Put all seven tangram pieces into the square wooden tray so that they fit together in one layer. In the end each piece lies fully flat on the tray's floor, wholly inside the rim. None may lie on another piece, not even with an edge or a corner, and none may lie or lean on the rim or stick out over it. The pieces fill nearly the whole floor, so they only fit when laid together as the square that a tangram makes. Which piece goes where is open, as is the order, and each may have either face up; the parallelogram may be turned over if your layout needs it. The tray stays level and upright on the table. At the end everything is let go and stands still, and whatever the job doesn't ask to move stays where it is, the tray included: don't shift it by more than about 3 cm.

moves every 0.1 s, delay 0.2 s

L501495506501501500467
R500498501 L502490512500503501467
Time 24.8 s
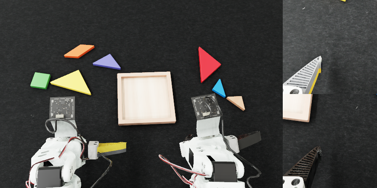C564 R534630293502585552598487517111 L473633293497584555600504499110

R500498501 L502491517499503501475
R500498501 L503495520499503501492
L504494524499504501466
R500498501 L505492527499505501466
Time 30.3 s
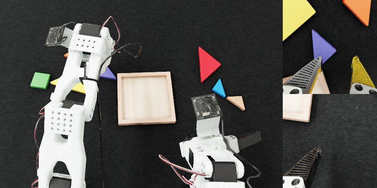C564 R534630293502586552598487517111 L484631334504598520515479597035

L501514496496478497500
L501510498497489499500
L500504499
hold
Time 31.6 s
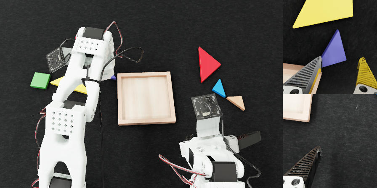C564 R534630293502586552598487517111 L483633331503599516483485597041

L496505497499524504500
L496511498497516503500
L498507500498508501500
L500502501
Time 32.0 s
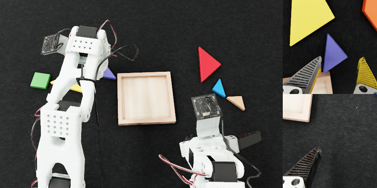C564 R534630293502586552598487517111 L481633330503599514515486598041

L500498502
hold
hold
hold
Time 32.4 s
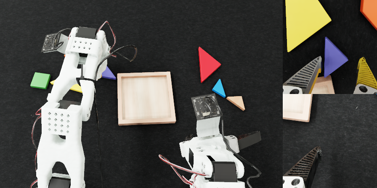C564 R534630293502586552598487517111 L481634331503599513519486597041

L502503499
L503506499499502500500
L503510499498502500500
L503512501499503500500
L502506502500502500500
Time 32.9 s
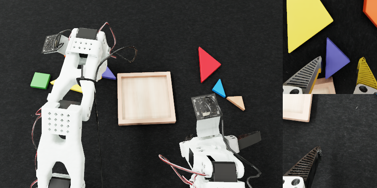C564 R534630293502586552598487517111 L481635330503599511519489597041

L501500502501500500500
hold
hold
hold
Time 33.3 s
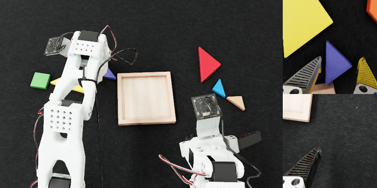C564 R534630293502586552598487517111 L481637331502599511521489597041

hold
L501500500500500500495
L501500500500500500495
L501500500500500500495
L500500500500500500495
L500500500500500500495
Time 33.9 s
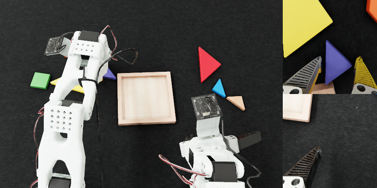C564 R534630293502586552598487517111 L481637331503599511521489597037

L500500500500500500495
L500500500500500500495
L500500500500500500495
L500500500500500500495
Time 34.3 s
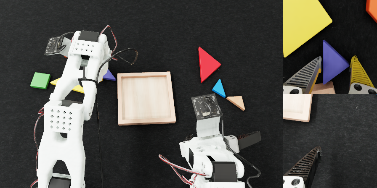C564 R534630293502586552598487517111 L481637331503599511521489597032

L500500500500500500495
L500495499500500500508
L499490499
L499485500502500500500
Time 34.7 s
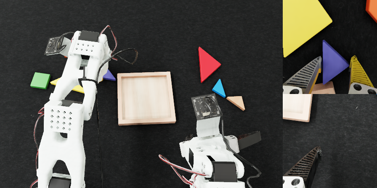C564 R534630293502586552598487517111 L481637331503599511521489597032

L500481501504500499500
L500488500
L499497499
hold
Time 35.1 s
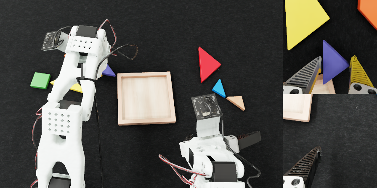C564 R534630293502586552598487517111 L482632331503599514521485597032

hold
hold
hold
hold
hold
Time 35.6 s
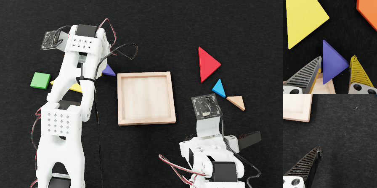C564 R534630293502586552598487517111 L482632331503599514521485597032

L513497500502506500500
L527494500504513500500
L545493497506523500500
L555494495509528499500
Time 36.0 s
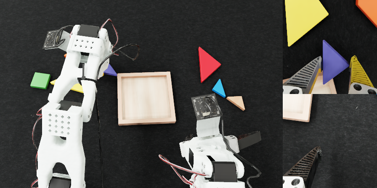C564 R534630293502586552598487517111 L484631331504599515525485596032

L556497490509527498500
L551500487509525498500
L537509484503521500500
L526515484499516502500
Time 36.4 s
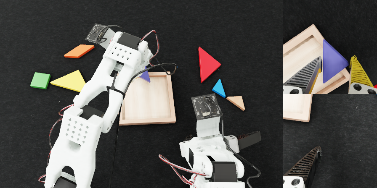C564 R534630293502586552598487517111 L506629328512597522557475578031

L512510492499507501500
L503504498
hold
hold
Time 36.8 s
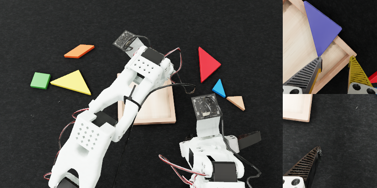C564 R534630293502586552598487517111 L515632324515597521570475567030

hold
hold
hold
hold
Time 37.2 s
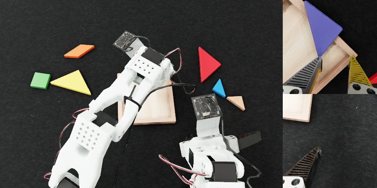C564 R534630293502586552598487517111 L515633324515597521570475567030

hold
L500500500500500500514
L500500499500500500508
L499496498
